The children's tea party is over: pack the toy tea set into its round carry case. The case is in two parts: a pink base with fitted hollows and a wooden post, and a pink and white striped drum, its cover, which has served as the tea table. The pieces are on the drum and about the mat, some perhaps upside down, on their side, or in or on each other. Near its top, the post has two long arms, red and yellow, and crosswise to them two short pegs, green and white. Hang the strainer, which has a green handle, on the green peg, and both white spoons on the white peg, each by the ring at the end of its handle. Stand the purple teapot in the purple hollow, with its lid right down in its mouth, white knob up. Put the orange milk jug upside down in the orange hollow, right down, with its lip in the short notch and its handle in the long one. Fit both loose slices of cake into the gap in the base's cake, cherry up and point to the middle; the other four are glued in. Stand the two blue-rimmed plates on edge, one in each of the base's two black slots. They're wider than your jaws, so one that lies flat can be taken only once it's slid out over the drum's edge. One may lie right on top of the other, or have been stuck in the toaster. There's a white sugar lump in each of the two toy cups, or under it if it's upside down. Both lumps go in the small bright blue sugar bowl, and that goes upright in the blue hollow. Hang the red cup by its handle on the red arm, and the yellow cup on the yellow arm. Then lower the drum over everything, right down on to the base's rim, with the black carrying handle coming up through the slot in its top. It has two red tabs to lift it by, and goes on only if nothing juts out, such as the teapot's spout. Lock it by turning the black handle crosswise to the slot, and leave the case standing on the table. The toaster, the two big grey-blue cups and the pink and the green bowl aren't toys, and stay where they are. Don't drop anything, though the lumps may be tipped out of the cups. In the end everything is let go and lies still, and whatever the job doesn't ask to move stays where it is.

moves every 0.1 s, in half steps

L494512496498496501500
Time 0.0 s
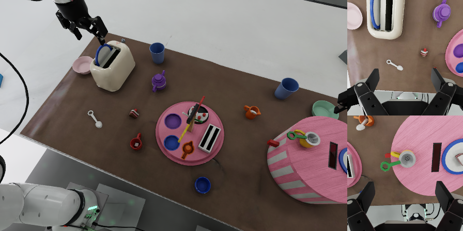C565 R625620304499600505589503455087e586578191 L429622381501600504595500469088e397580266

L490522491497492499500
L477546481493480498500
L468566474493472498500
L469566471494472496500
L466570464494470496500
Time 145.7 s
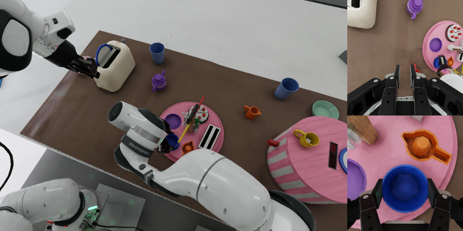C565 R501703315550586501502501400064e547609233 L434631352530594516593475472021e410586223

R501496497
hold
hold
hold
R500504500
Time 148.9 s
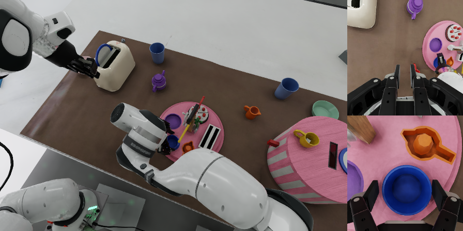C565 R502706316551586501500501400078e547610234 L434631352530594516593475472021e410586223

R497502497
R494494496
R490486497
R478462498
R465442499
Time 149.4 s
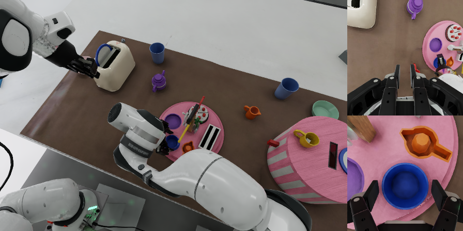C565 R500704315551586501501501400078e546610233 L434631352530594516593475472021e410586223

R461426498 L505510496494502502500
R460418496499496503500 L508520493489502504500
R489420489498490505500 L519542488480502510500
R516424481497482508500 L527558487473502513500
R538434476497482508500 L530558488471502514500
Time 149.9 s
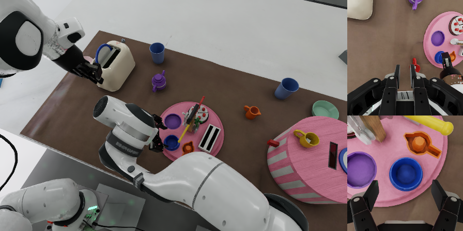C565 R495689315550586504505502400078e545608230 L436637349526596506594477473021e410585226

R559432464497480510500 L530558488471502514500
R573434456498476512500 L528558489469502514500
R583436448498474512500 L527558487469504514500
R570454449499480509500 L520542492477502511500
R573454445499480509500 L523544493477502511540
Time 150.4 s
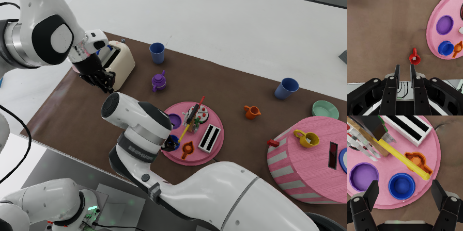C565 R505677313546588510518502402078e555595221 L442647346517598488595480475021e409582237

R572456444499478509500 L523546489475502512540
R579452443498476512500 L526554485471502514540
R566462450500482511500 L522542491477502511540
R570458449500482511500 L525544492477502511527
R572456448500480511500 L524546490475502512514
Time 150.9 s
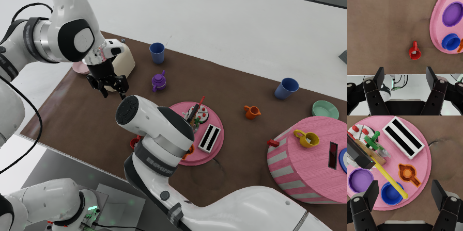C565 R514667308541590515531502405078e563585208 L446656343509596473596485477074e407581248

R578450446500476511500 L527552487471502514500
R565462453500482511500 L522540491476502510500
R570460453502482510500 L526544490474504510500
R575460455503480512500 L526548490472504511500
R581456455501476513500 L531556486469504514500
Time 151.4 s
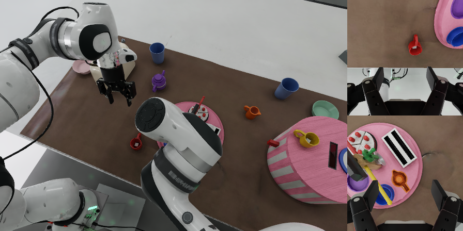C565 R524658303536591519543502410078e570580194 L449665340501591458597489478075e404581261

R568468460503482512500 L528542489476502510500
R574468464503482512500 L532546489474502510500
R578470469503480512500 L533550487470504512500
R587468474501476514500 L538558481467504515500
R594468482501476514500 L546564480465504516500
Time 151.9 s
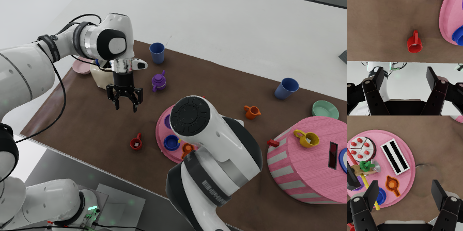C565 R537649302529593523555504416078e575577182 L453674338493582443597493479075e401584278

R598468487503474514500 L548570481465504514500
R597470490504474516500 L548570481465506514500
R570484485503482514500 L536550488474504510500
R570488485503482514500 L532546483476504510500
R572488487503480514500 L526544479478504511500
